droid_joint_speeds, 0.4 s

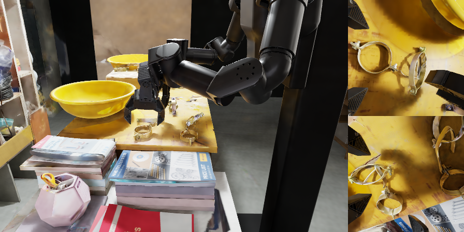R joints -15 -30 29 -104 54 -29 69, 395 -49 71, 23 44 -87, 42 76 50, 69. L joints -24 34 -40 -108 -22 45 -68, 432 98 57, 12 -43 -89, -99 -12 -8, 99. Camera 291 1002 459, 3 -93 -37, -100 -3 1

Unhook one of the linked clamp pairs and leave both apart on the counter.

[-0.48, 0.14, 0.30, 0.57, 0.04, -0.39, 0.04, 0.32, -0.11, -0.15, -0.06, 0.38, 0.09, -0.21, -0.03, 0.04]
